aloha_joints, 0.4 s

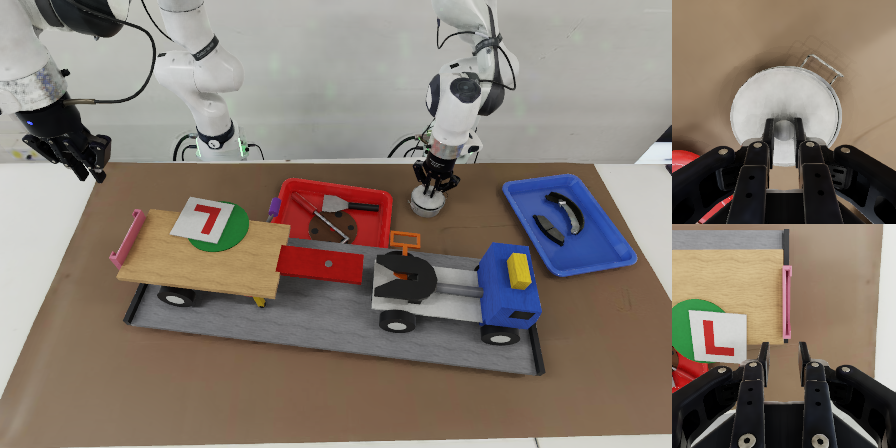R joints -5 -2 -3 -88 0 87 1, 540 -478 387, 0 -1 -100, -15 -99 1, 28. L joints 12 -37 -48 -160 -34 131 -148, 313 247 63, 2 -1 -100, 57 82 0, 18. Camera 1029 -78 907, -58 5 -81, 4 100 3
[0.202, -0.642, -0.832, -2.796, -0.599, 2.279, -2.589, 0.21, -0.091, -0.032, -0.051, -1.544, -0.005, 1.523, 0.023, 0.32]

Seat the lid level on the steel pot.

[0.217, -0.629, -0.837, -2.784, -0.593, 2.274, -2.588, 0.40, -0.091, -0.032, -0.051, -1.544, -0.005, 1.523, 0.023, 0.32]
